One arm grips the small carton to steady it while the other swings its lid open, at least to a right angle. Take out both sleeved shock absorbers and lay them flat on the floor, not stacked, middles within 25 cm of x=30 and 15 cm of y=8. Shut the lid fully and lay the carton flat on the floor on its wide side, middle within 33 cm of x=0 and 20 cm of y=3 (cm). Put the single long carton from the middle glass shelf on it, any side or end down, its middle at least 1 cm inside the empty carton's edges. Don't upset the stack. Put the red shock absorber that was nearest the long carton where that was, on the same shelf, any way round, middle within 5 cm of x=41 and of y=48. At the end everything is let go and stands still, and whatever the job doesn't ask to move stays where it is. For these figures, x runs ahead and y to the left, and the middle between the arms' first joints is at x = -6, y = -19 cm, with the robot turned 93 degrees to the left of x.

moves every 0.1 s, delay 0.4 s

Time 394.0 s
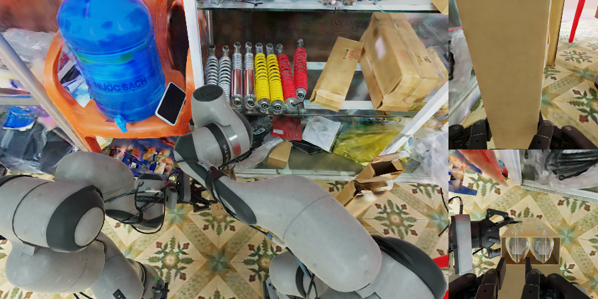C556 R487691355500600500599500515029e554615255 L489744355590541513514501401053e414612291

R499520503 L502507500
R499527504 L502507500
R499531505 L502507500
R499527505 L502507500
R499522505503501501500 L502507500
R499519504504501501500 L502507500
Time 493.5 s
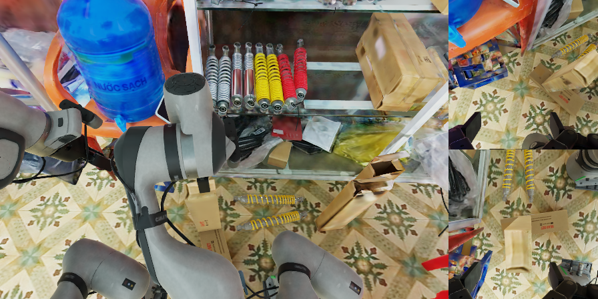C556 R482662335502600505513504401090e509648234 L416654342529593523583487446089e382643221

R525487511505492495465
R532481515506489494467
R536477520508488494477
R537475523509487494486
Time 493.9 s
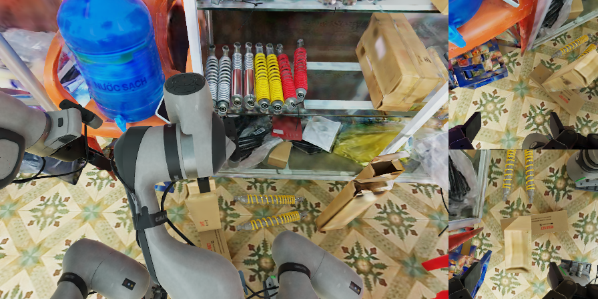C556 R483661335503600505515504401088e509647234 L416654342529593523583487446089e382643221

R536475523509487494495
R535476522509486494500
R535476522509485494500
R535477521509485494500
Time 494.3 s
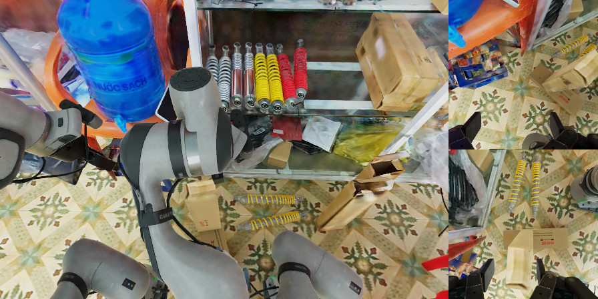C556 R494656339510599510526507404055e510646234 L416654342529593523583487446089e382643221

R535478522509485494500
R536480523510485494500
R535483524509486494500
R536486526509485494500
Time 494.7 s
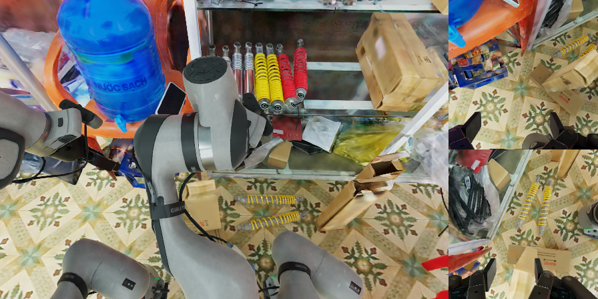C556 R506649345516597519540511409055e512644234 L416654342529593523583487446089e382643221

R536488529510485494500
R533490528509486494500
R532493531509486494500
R532494533509486493500
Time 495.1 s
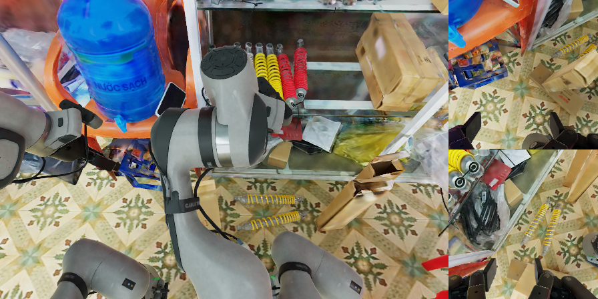C556 R517642351520594528553513416055e514642234 L416654342529593523583487446089e382643221

R529496533509486494500
R528498535509486494500
R527500538509486494500
R526501538509487494500
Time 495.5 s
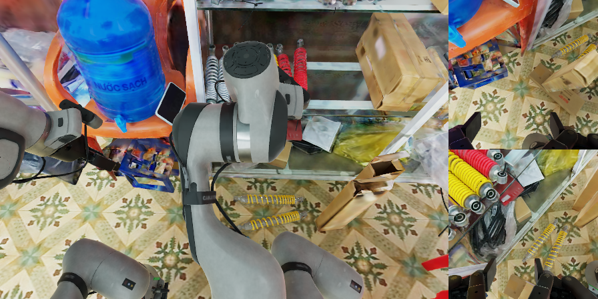C556 R527638360523590537565515426055e517640234 L416654342529593523583487446089e382643221

R525503540509487494500
R525504541509487494500e517489500
R524505542509487494500e518487501
R524505542508487494500
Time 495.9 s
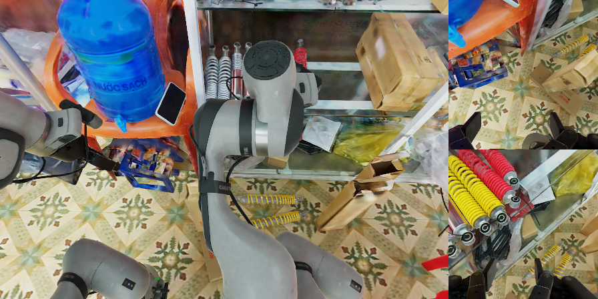C556 R535637370523585546575514436055e519638235 L416654342529593523583487446089e382643221

R523505543508486495500
R523504543509486495500
R523504543509487494500
R523504542509487494500
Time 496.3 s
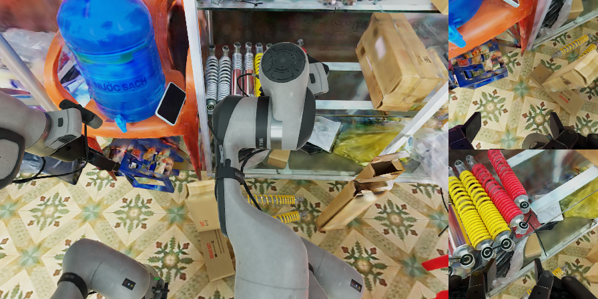C556 R543638383524581554583512446055e521634237 L416654342529593523583487446089e382643221

R522504542509487494500
R522504542509487494500
R523504542509487494500
R521503539509488494500
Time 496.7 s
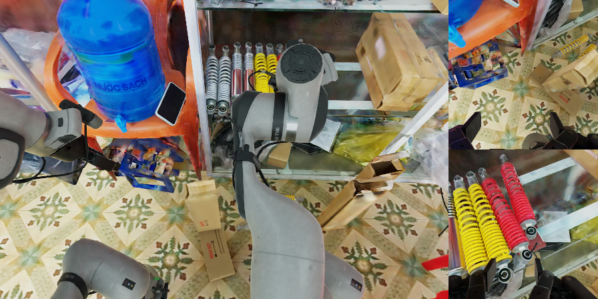C556 R551639396521575562590509458055e526628242 L416654342529593523583487446089e382643221

R515502529507491496500
R512501524506492497500
R509499520506493497500
R508497518507493497500
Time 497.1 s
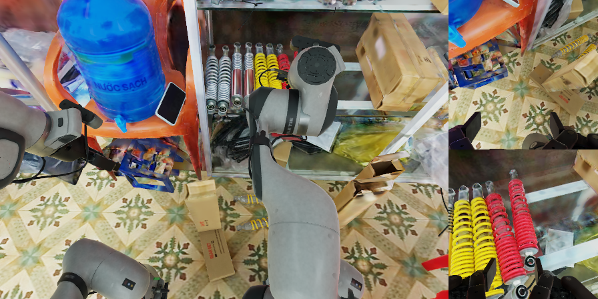C556 R558640409518570569595505470055e531623248 L416654342529593523583487446089e382643221

R506497514506494498500
R506497512505495499500
R505497510505496499500
R504496509505497499500
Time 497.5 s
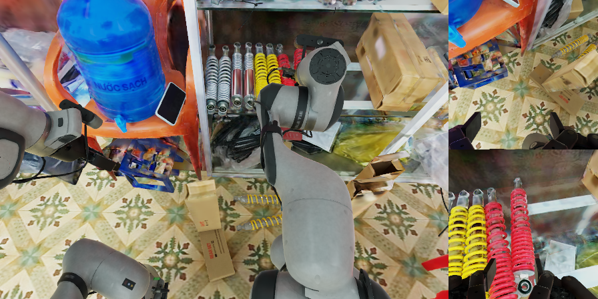C556 R562641416515567573597502478055e535619253 L416654342529593523583487446089e382643221

R503495509505497499500
R502495506505498500500
R502494506505498500500
R503494506505498500500
